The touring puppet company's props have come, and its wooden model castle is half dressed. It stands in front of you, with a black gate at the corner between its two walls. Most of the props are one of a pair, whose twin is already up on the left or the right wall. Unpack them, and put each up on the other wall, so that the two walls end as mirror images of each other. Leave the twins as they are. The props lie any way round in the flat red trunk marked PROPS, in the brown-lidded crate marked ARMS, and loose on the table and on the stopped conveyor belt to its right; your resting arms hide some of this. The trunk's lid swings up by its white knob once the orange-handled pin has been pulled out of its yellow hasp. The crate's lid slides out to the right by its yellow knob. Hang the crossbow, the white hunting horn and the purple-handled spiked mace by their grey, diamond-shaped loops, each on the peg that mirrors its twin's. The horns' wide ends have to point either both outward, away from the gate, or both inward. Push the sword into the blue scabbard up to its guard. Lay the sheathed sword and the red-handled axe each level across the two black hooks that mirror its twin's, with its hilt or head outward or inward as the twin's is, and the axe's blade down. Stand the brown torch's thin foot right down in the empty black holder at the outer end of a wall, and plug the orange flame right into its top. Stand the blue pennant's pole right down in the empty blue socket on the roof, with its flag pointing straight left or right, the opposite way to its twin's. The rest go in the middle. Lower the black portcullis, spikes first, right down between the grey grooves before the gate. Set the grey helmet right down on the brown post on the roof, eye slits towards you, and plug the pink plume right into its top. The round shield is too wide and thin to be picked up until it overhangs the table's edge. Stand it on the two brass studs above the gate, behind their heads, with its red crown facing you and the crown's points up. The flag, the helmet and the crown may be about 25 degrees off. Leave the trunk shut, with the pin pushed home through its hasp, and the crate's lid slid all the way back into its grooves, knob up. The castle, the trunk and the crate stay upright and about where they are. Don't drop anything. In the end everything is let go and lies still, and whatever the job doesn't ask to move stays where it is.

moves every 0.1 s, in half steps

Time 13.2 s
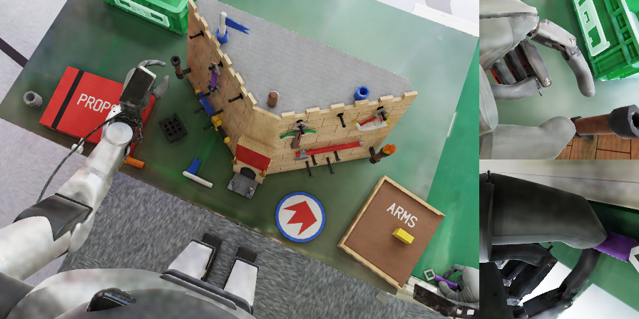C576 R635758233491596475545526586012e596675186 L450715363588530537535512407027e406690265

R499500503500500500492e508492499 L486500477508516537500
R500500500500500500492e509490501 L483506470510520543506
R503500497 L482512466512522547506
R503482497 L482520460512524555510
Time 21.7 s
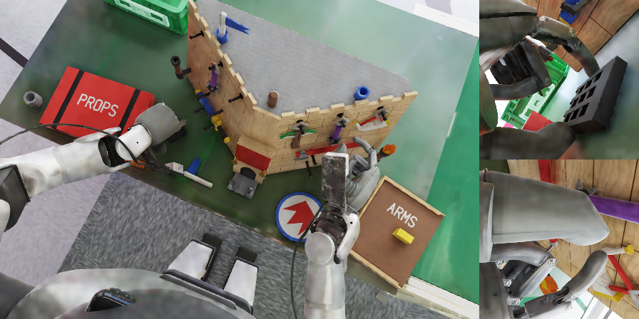C576 R555684306454519587589508545026e540697195 L449742334475586544414500450049e380676281

L500502500500500500460
L500500500500500500460
L500484500
L500468500
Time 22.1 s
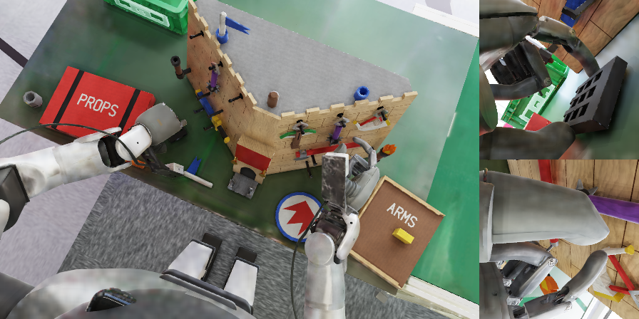C576 R555685306454519587589509545026e540697195 L450741334475587543413499450049e379676281

L497462503e482478515
L496464506e482478517
L495480504
L497494503
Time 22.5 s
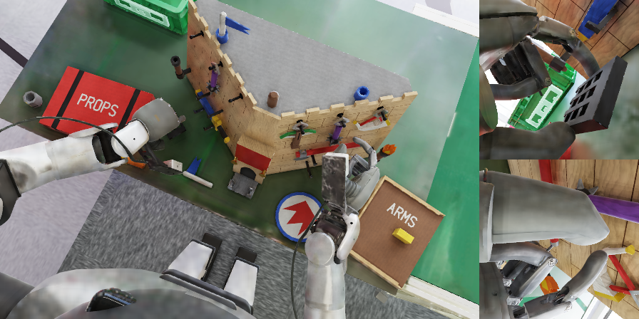C576 R555685306454519587589508545026e540697195 L450734334475586544413500450049e377673283

hold
L496500501
hold
L496500501
hold
L496500499
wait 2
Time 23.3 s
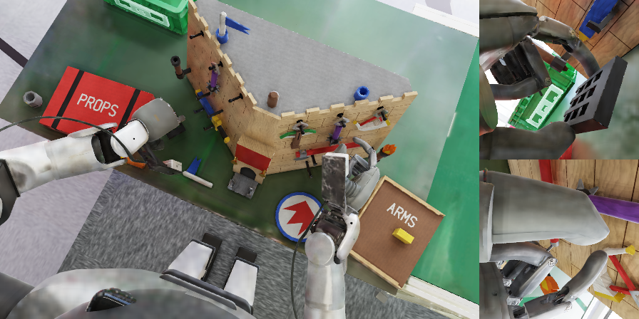C576 R555685306454519587589508545026e541698195 L449734334475586544413500450049e376673283

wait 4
R493494492499494492500 L506494487495502491490
R486490484501488483500 L514486474489504485490
R478480472501480472500 L529472454483508474490
R471476465500474464500 L541460440478510465490
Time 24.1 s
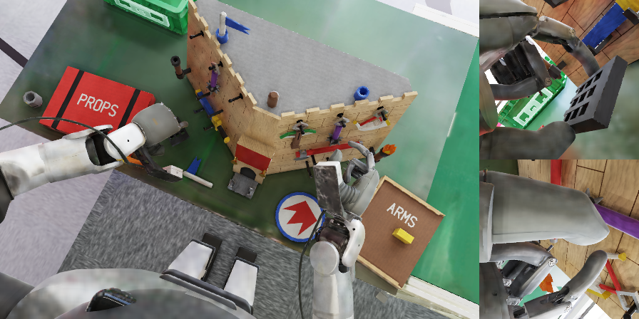C576 R551682302448527581583496555026e547698190 L454730327489593535412508453049e373672281

R464470462500468456500 L550452428471512459490
R458468464498464450500 L557446426470512455490
R456466464498462450500 L561444424470512455490
R453462467500460449500 L563444424470512455490
